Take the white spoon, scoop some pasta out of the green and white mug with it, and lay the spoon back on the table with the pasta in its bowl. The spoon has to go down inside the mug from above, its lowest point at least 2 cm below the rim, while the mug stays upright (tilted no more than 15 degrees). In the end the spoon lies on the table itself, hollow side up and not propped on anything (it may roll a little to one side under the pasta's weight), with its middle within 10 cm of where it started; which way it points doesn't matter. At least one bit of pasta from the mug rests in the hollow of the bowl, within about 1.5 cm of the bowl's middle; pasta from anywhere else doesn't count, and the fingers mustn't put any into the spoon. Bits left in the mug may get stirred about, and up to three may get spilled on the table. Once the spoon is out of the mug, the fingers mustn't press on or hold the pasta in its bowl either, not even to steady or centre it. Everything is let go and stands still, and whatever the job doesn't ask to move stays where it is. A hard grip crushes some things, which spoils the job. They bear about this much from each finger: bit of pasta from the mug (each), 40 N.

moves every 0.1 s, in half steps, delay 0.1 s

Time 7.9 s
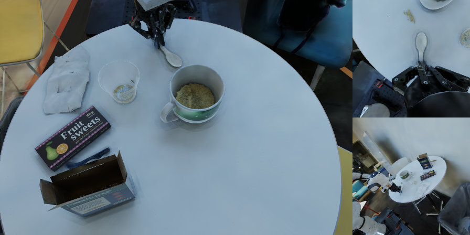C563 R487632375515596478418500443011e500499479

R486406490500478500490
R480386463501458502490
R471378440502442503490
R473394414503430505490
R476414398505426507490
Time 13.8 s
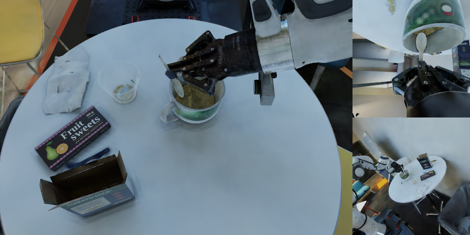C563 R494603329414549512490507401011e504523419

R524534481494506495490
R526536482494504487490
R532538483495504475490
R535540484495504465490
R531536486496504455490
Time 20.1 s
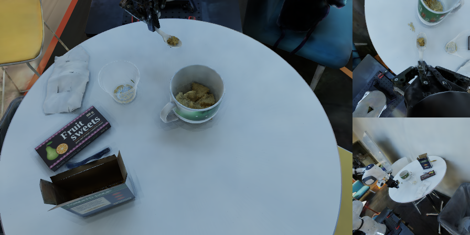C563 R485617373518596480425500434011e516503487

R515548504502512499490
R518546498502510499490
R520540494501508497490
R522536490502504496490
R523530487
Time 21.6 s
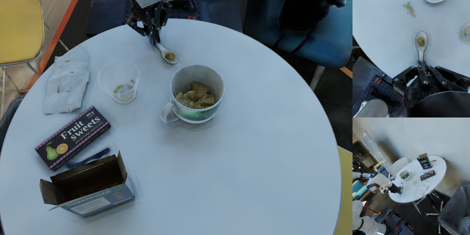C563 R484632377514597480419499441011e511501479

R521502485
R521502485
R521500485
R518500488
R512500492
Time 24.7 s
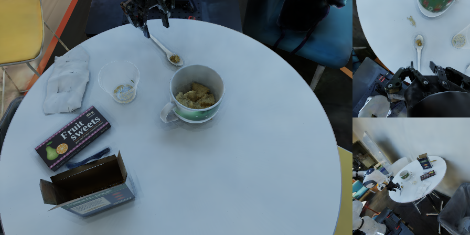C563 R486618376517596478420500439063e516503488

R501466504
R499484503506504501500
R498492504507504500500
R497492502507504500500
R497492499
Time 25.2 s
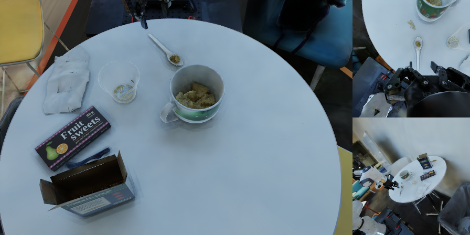C563 R486615377516596478420499440063e519505493

R499490496
R499492496
R498496497
R496498498
hold
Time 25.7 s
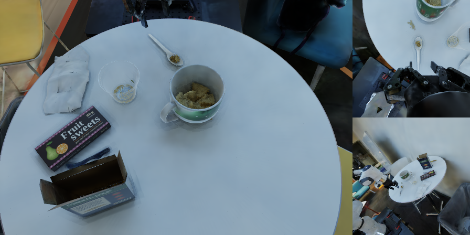C563 R486614377516597479419500441063e519505493

hold
hold
hold
hold
hold
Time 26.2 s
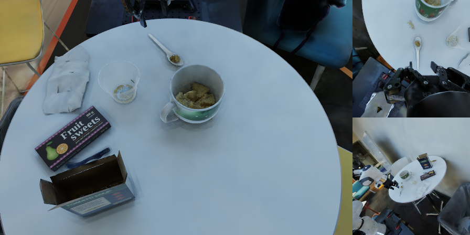C563 R485614377515597479419500441063e519505493

hold
hold
hold
hold
hold
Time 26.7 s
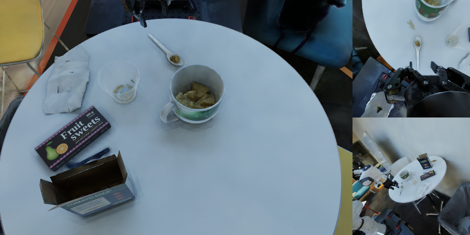C563 R486614377515597479419500441063e519505493

hold
hold
hold
hold
hold
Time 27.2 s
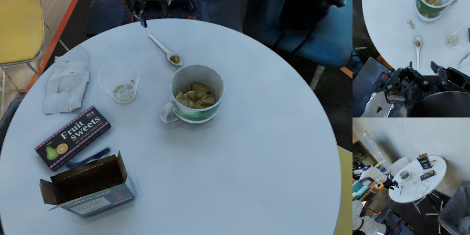C563 R486614377515597480419500441063e519505493

done
